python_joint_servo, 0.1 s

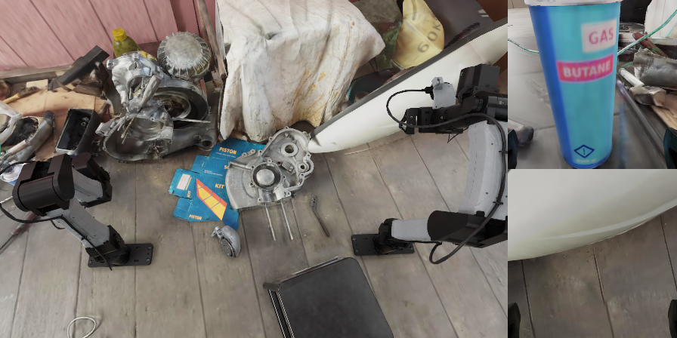R joints -13 77 99 -84 -6 -10, 277 -481 305, 48 -1 -88, -2 -100 0, 98. L joints 17 104 20 67 -68 -15, 243 672 91, 8 99 -11, 100 -8 -2, 98. Camera -156 15 936, 44 -3 -90, -4 -100 1
right.servo_j([-0.225, 1.348, 1.731, -1.467, -0.105, -0.180])
right.gripper.move(0.098)
left.servo_j([0.302, 1.822, 0.350, 1.175, -1.179, -0.257])
left.gripper.move(0.098)

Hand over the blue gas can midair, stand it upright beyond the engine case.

left.servo_j([0.324, 1.841, 0.350, 1.215, -1.149, -0.235])
